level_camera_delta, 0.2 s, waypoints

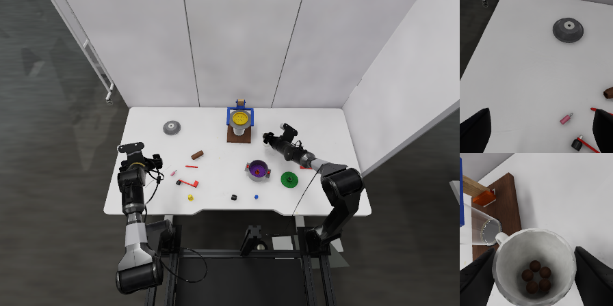R 197 930 574, -26 65 71, 81 55 -21, 63. L -316 796 394, -17 74 65, 97 1 24, 84. Camera 1043, 1 88 47, 100 -1 0

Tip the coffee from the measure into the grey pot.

R440480449480499519460 L499502500499500500501
